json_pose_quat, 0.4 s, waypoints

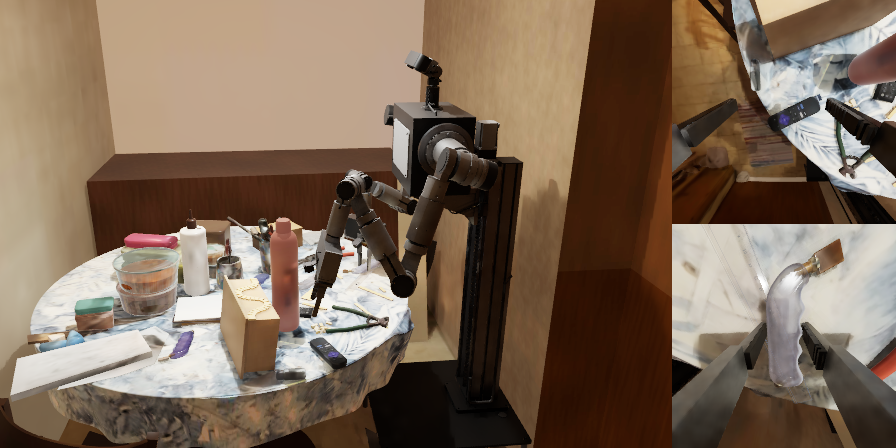R 170 -162 20, 0 1 -100, 63 -77 -1, 35. L 387 407 177, 27 2 -96, -3 -100 -3, 92. Camera 477 1775 892, -10 -93 -34, -99 11 0
{"right": {"position": [0.170, -0.162, 0.020], "rotation": [0.004, -0.942, -0.335, 0.000], "gripper": 0.035}, "left": {"position": [0.387, 0.407, 0.177], "rotation": [0.014, -0.991, 0.017, -0.134], "gripper": 0.092}}

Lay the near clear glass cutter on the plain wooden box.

{"right": {"position": [0.169, -0.162, 0.034], "gripper": 0.000}, "left": {"position": [0.386, 0.409, 0.176], "rotation": [0.014, -0.991, 0.016, -0.133]}}
